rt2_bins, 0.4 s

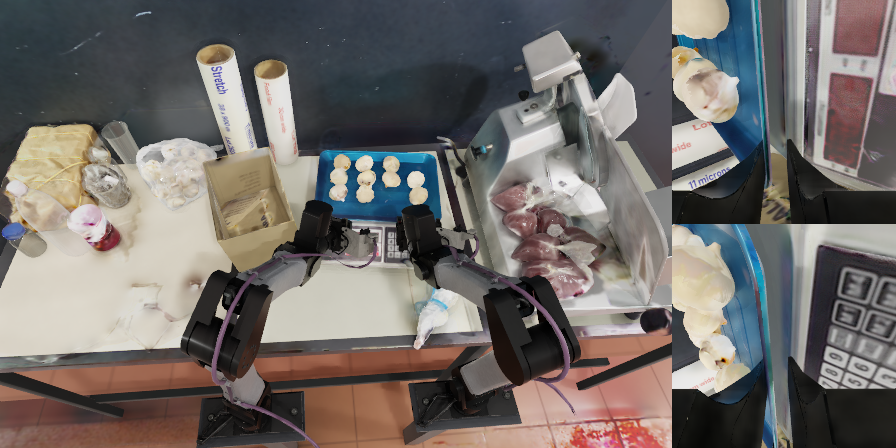R 406 -143 101, 81 -15 -57, -57 7 -82, 14. L 426 41 103, 71 -44 -55, -57 10 -82, 15. Camera -133 50 939, 54 -3 -84, -7 -100 -1

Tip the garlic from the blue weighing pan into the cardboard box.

0 128 127 128 128 128 128 216 129 129 127 128 128 128 217
